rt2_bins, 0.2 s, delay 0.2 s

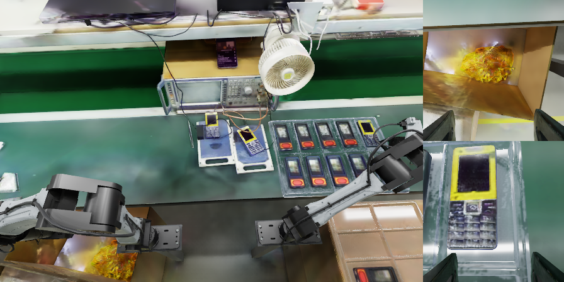R 293 -669 58, 64 4 -77, -1 -100 -6, 58. L 40 474 87, 24 0 -97, -3 -100 -1, 62. Camera -129 16 842, 51 -1 -86, -4 -100 -2

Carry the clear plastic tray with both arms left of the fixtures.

0 131 126 128 127 128 128 105 147 116 135 128 124 127 94
